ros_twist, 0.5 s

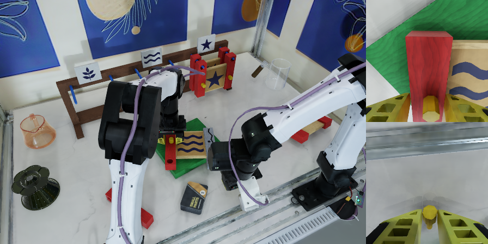R 118 -52 21, 18 0 -98, 8 100 1, 14. L 318 66 59, 0 -1 -100, -39 -92 1, 32. Camera -200 257 693, 65 -29 -70, -41 -91 0

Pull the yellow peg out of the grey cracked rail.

right_twist: {linear: {x: 0.000, y: 0.002, z: 0.002}, angular: {x: 0.00, y: 0.00, z: -0.01}}
right_gripper: {position: 0.011}
left_twist: {linear: {x: 0.000, y: 0.000, z: 0.000}, angular: {x: 0.00, y: 0.00, z: 0.00}}
left_gripper: {position: 0.026}
